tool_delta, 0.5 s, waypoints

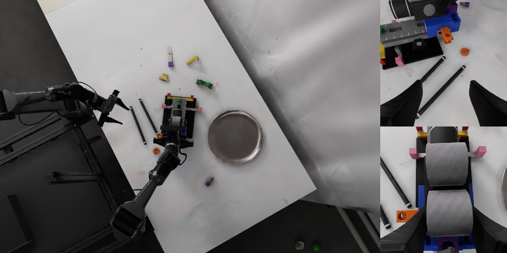R -62 1303 177, 6 84 54, 100 -1 -9, 48. L -287 1278 257, 70 65 -31, -41 0 -91, 60. Camera 1442, 0 99 16, 100 0 0

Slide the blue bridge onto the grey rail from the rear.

R515500505500501500486 L500500500500500500499
